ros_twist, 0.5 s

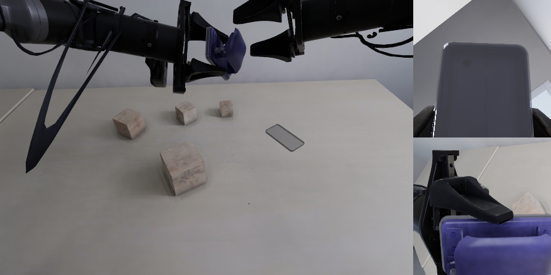R 364 -95 318, 33 89 -30, 53 -44 -73, 91. L 372 -42 279, 14 -95 -28, 79 -6 61, 58. Camera -6 -22 439, 71 1 -70, 0 -100 -2

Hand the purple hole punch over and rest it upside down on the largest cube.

right_twist: {linear: {x: -0.015, y: -0.028, z: 0.014}, angular: {x: -0.03, y: -0.02, z: -0.07}}
right_gripper: {position: 0.092}
left_twist: {linear: {x: -0.038, y: 0.052, z: -0.095}, angular: {x: 0.62, y: -1.10, z: -0.37}}
left_gripper: {position: 0.043}
